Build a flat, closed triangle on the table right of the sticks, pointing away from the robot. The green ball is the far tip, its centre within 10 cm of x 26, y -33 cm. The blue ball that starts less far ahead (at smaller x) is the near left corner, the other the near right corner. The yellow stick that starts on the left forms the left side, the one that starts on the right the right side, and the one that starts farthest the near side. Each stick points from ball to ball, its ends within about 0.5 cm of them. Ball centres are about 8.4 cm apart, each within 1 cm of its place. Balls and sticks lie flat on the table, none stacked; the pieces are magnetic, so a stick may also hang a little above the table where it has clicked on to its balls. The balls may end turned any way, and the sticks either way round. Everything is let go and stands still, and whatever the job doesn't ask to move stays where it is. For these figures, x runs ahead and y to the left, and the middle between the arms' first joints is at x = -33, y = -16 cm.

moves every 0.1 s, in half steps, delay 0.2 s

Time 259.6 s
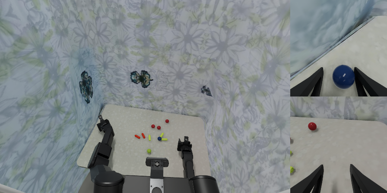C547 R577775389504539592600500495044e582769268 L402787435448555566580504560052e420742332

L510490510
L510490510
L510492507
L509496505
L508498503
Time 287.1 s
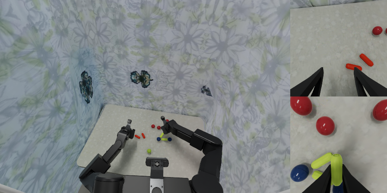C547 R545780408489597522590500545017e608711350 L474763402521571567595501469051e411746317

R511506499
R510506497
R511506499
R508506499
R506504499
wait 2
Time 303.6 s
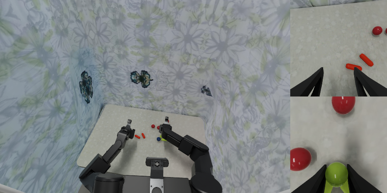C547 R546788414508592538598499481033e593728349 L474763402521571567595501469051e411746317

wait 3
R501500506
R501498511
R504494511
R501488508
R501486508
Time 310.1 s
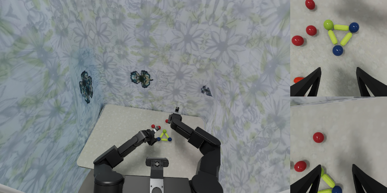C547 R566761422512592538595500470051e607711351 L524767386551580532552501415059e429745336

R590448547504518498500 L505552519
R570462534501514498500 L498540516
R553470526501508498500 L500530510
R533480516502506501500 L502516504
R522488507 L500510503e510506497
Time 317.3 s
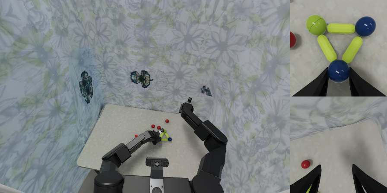C547 R587748434518590539591500458051e612700351 L533788395551582526546499411033e441745342

L497508498
L497508498
L497508498
L497508498
L497508498
L497508498
L497506498500500503527
L497506498500500503527
L501500498500500500518
L503496500
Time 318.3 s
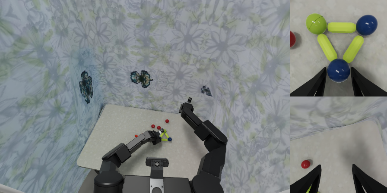C547 R587748434518590539591500458051e612700351 L532789395550582526546500411049e441745342

L502496501
L502494501
L502496501
L499492502
L496488502
L493480502
L493472500
L488458493
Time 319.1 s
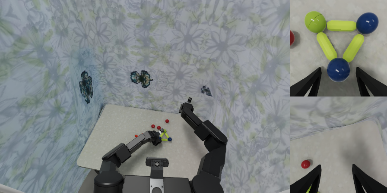C547 R587748434518590539591500458051e612700351 L532790395550583526546500411058e441745342

L478450493
L456440489
L445434480
L441436472
L441448465
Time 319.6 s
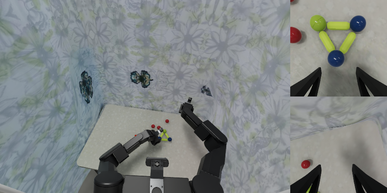C547 R587748434518590539591500458051e612700351 L528781392549583525545500411058e436744340

L454470462
L463480469
L481486483
L487494490
L492498494
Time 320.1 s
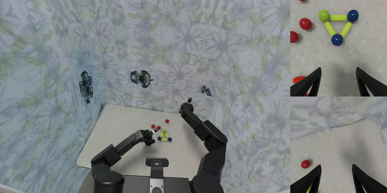C547 R587748434518590539591500458051e612700351 L517771386550582526545501411058e425742336

L492500494
L492500494
L492500494
L495500496
L497500498
hold
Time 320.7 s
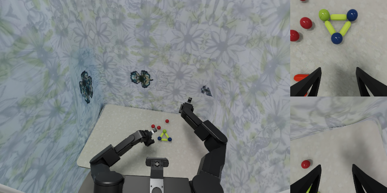C547 R587748434518590539591500458051e612700351 L516771385551582526545501411058e424742335

hold
hold
hold
hold
hold
hold
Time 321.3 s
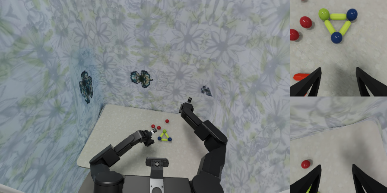C547 R587748434518590539591500458051e612700351 L516771385551582526545501411058e423742335

hold
hold
hold
hold
hold
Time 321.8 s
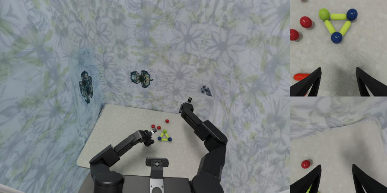C547 R587748434518590539591500458051e612700351 L516771385551582526545501411058e423742335

hold
hold
hold
hold
hold
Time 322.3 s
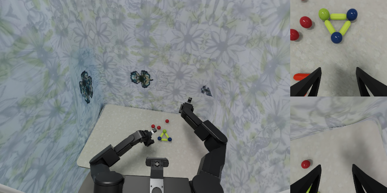C547 R587748434518590539591500458051e612700351 L516771385551582526545500411058e423742335

done
